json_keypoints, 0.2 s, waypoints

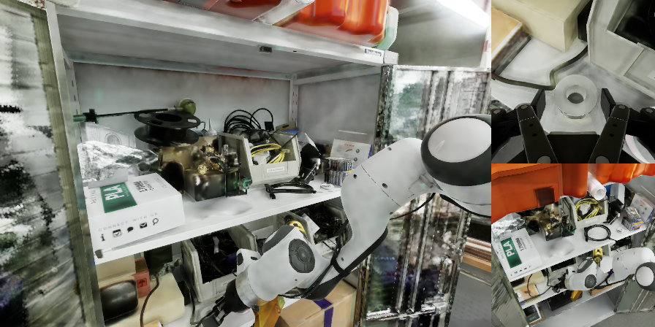R 698 281 41, 57 38 -72, 56 -83 1, 65. Camera 172 452 572, 87 -45 -21, -46 -89 0
{"arm": {"points": [629.2, 235.7, 127.9, 674.3, 316.6, 40.6, 721.8, 246.3, 41.3]}}

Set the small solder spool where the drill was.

{"arm": {"points": [634.7, 236.8, 113.8, 678.0, 319.4, 27.0, 726.7, 249.1, 26.5]}}
